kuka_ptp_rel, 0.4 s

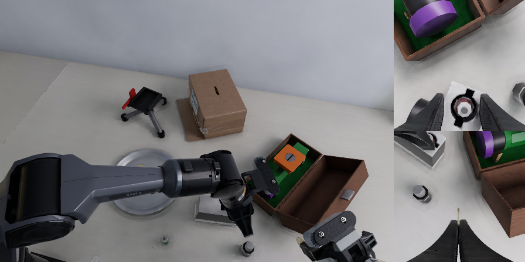R joints -23 50 -27 34 59 -75, 176 -241 151, 41 39 -83, 70 -72 1, 1. L joints -60 119 -92 2 50 0, 255 -104 90, 21 -22 -95, -86 -50 -7, 33. Camera 1 -67 688, 58 15 -80, 25 -97 0

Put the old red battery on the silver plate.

R: GRIP(0.0)
L: PTP_REL {A1 -0.51, A2 -0.05, A3 0.22, A4 0.65, A5 -0.06, A6 -0.28}
L: GRIP(26.6)
